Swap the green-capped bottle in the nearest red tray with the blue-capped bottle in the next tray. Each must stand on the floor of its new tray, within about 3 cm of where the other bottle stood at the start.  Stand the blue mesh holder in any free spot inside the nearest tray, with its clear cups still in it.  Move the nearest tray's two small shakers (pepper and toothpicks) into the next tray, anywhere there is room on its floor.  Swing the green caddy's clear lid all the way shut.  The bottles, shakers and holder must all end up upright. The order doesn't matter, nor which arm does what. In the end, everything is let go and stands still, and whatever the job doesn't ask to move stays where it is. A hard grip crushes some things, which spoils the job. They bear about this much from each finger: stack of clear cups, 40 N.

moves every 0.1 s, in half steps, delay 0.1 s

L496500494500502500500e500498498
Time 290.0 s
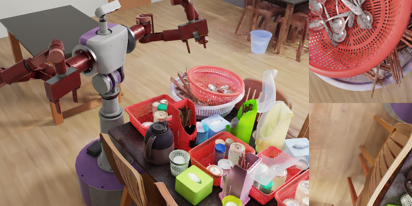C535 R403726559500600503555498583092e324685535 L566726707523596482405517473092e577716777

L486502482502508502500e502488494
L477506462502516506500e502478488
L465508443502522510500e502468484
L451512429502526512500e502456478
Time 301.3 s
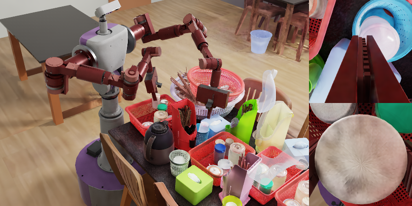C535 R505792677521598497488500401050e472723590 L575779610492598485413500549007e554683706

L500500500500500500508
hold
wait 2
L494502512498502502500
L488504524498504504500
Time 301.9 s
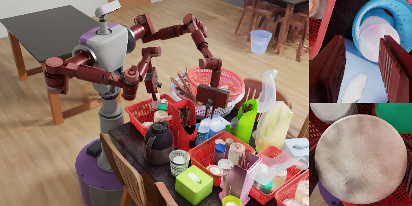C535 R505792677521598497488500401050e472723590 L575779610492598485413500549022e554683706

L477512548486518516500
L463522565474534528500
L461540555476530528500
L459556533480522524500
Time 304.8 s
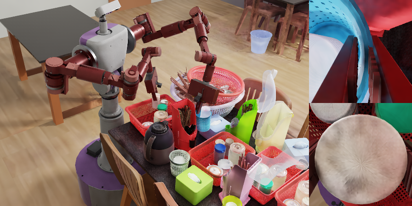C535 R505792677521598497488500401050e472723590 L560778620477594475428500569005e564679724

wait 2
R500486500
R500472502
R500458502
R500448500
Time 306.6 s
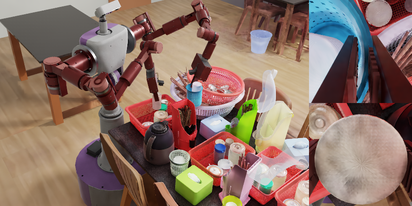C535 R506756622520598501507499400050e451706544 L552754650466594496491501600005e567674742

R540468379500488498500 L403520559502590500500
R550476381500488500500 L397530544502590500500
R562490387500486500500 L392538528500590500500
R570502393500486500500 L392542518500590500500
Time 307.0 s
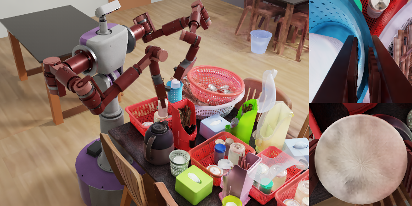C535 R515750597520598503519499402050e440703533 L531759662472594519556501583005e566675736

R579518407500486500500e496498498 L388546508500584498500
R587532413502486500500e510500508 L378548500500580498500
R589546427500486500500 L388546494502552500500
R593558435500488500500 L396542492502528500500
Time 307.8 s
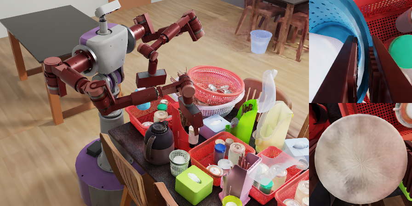C535 R553768566520598506537499407050e449709542 L493774662491594532596500528005e553678708

R544546487
R528530494
R514512498
hold
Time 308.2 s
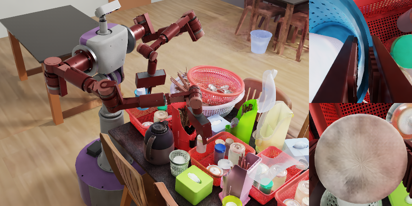C535 R561778563519598507537499407050e456712550 L492774662491594532596500528005e553678707

hold
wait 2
R502510498 L500512502
R506522496 L502524506
R506544496 L502544506
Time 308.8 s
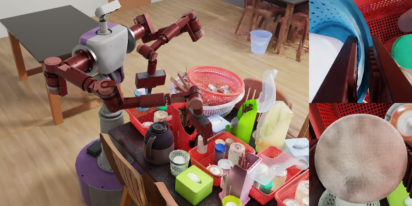C535 R562779562519598507537499407050e456713550 L492775663491594532596500528005e553679707

R504562498 L502560504
R500572500 L500570504
R498576500 L500574502
R498570500 L500568502
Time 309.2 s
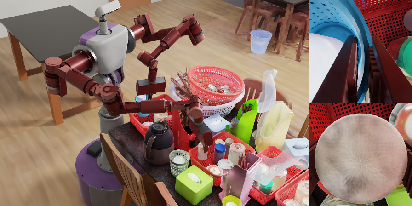C535 R563791562520598507537499407050e457719551 L493788663491594532596500528005e554685705

R498560500 L498560502
R496548496 L498546500
R492540492 L500540500
R494526496 L500528500
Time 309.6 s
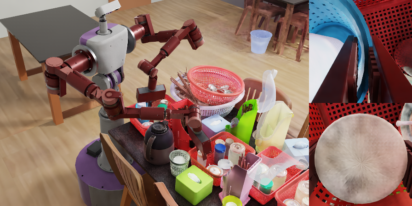C535 R563802562520598507537499407050e456724552 L493799663490594532596500528005e554690702

R496520498 L500520502
R500510500500498500516 L500510502500500500515
R500504500500500500516 L500504500500500500515
R500502502500500500507 L500500500500500500506
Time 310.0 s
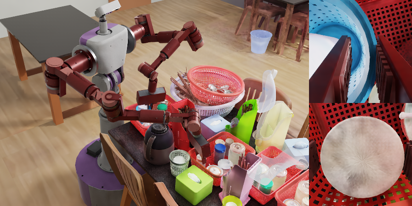C535 R562806561520598507537499407062e456726551 L493803663490594532596500528017e554692701

L500500500
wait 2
R498488498 L500488496
R496474498 L502476492
R490452496 L506452482
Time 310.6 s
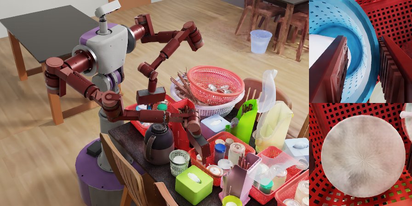C535 R562806560519598507537499407065e455726550 L493802663490594532596500528019e553692701

R488430494 L508432476
R510426502506496486505 L532434474504508500528
R532428514512492474505 L554442477508516502528
R556446523517490462507 L572460485512520502536
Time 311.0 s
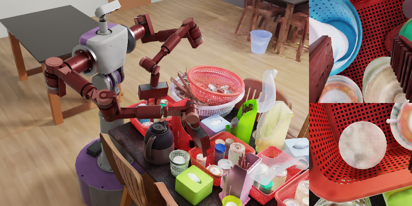C535 R561794561523597509539499408069e453722546 L496791659491594534597500525040e553687702

R572464531521490454506 L582478491514522502528
R552482525514494472500 L562492495510512502508
R528496512504498492500 L536498497504504500500
R516496506 L518498498
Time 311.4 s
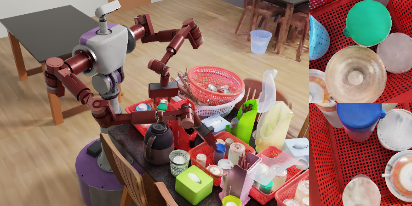C535 R574785567546586523545499411075e447727541 L512785657495590542599500512076e553689702

R504498502 L504500500e506514502
Le506514502
hold
hold
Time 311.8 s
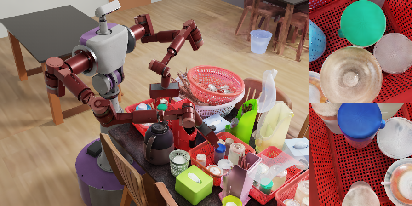C535 R575785567547585523545499411075e449727542 L513785657496590543599500511076e554691702

hold
R506512504 L500512506
R510526506 L500522510
R518548514 L500546522
R524566516 L500566532
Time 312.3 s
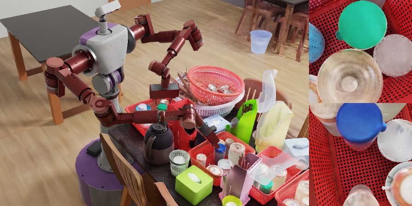C535 R577786568547585523545499411075e449728543 L513787658496590543599500510076e554691702

R526558518 L500564532
R526544516 L498554526
R526530516 L498538518
R528520518 L498528514e510524506
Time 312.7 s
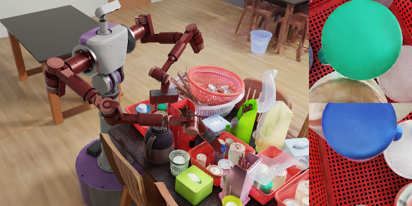C535 R582798571547585523545499411075e454732551 L513800664496590543599500511076e557697704

R522514512 L500514506500500500494e508518504
R518510510 L500506504500500500494
R510506506500500500494 L500500500500500500487
R502502502500500500494 L500500500500500500487
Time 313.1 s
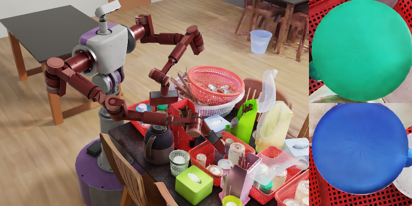C535 R587802574547585523545500411074e459732558 L512804666496590543599500511067e558700705

R500500502500500500487 L500500500500500500487
R500500500500500500487 L500500500500500500487
R500500500500500500487 L500486500500500500488
R500502500500500500487 L500472500500500500494
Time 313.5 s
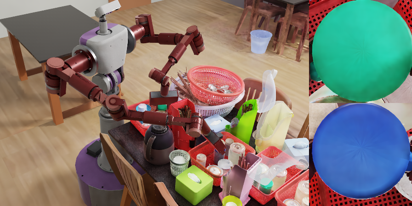C535 R587802574547585523545500411060e460732559 L512803666496590543599500511059e558699705

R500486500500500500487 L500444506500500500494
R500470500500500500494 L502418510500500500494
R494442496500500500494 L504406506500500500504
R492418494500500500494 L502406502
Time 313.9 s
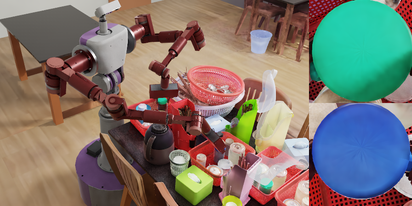C535 R586798573546586523545499411059e459730558 L512790667495590543599500510059e559693708

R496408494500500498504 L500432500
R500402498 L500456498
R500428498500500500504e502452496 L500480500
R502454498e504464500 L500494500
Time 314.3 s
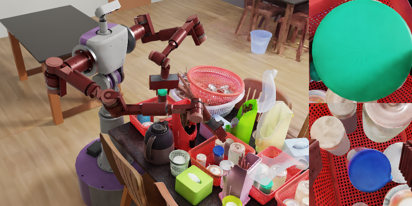C535 R586779573547585523545499411053e458722554 L512777667496590543599500511059e558686710

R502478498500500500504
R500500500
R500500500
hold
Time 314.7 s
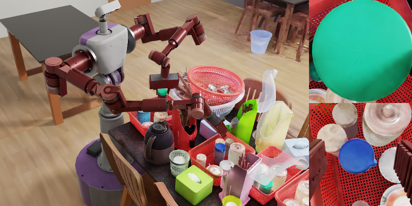C535 R586775573547585523545499411047e459718554 L513777667496590543599500511059e558686711

hold
hold
R500514500500498498529
R500530502502498498529
R496558504506492490509
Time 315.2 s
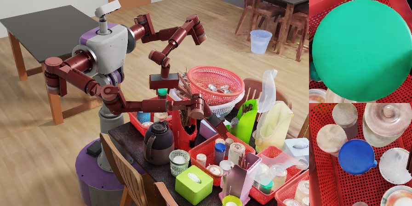C535 R586776573548585524546499411071e458720553 L513777667496590543599500511059e558686711

R494580508508484482500
R492584504506490490500
R496580500504496496500
R508558506
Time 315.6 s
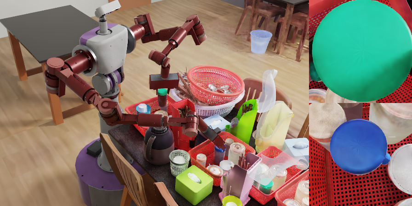C535 R585793573552580531552499415076e454732550 L513777667496590543599500511059e558686711

R516540512
R514532510
R512520508
R506510504500500500494
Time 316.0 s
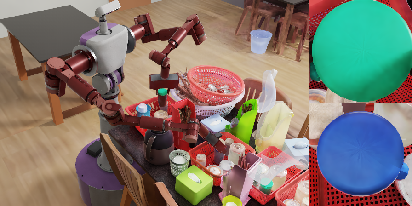C535 R588801575552579532553499415076e456735554 L513777667496590543599500511059e558686711

R500504502500500500494
R500502500500500500487
R500502502500500500487
R500500500500500500487
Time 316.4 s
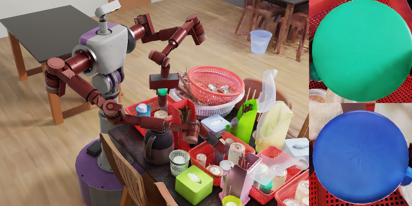C535 R588802576552579532553499415062e457736555 L513777667496590543599500511059e558686711

R500500500500500500487
R500500500500500500487
R500500500500500500494
R500486500500500500494
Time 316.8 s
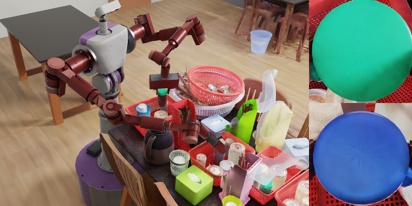C535 R588802576553579532553499415059e457735555 L513777667496590543599500511059e558686711

R500470498500500500494
R500442494500500500504
R500420490
R500406492
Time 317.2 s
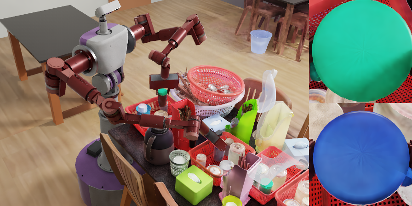C535 R587794575552580531553499415059e456732554 L513777667496590543599500511059e558686711

R500402496
R500428500e500452490
R502454500e500466494
R500478500
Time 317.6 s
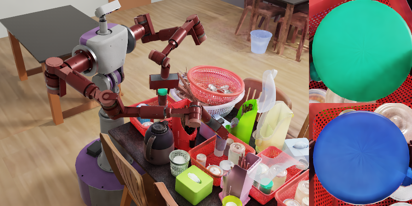C535 R588778574552579532553499415060e456723551 L513777667496590543599500511059e558686711

R500494500
hold
hold
hold
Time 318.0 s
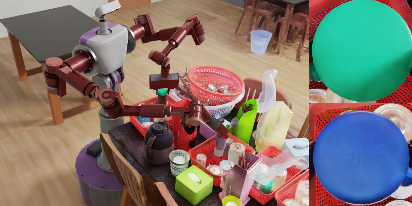C535 R587776574552579531553499415060e456722551 L513777667496590543599500511059e558686711

L510492490
L518482482
R490490502 L541464463500492500500
R482478502 L563448445500482500500
R460452501 L581440437500454500500
